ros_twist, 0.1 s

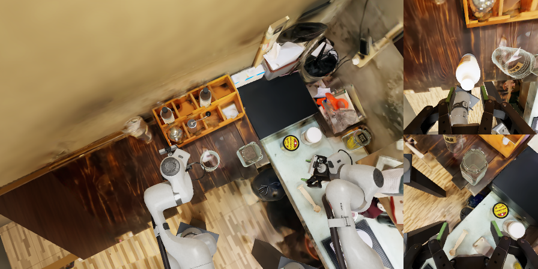R 527 -92 265, 0 47 -88, 100 0 0, 83. L 328 473 261, 0 0 -100, 65 -76 -1, 51. Camera 282 342 1552, 20 6 -98, 31 -95 0

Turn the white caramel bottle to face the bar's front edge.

right_twist: {linear: {x: 0.000, y: 0.000, z: 0.000}, angular: {x: 0.00, y: 0.00, z: 0.00}}
right_gripper: {position: 0.083}
left_twist: {linear: {x: -0.005, y: -0.003, z: -0.102}, angular: {x: 0.00, y: 0.00, z: 0.00}}
left_gripper: {position: 0.051}
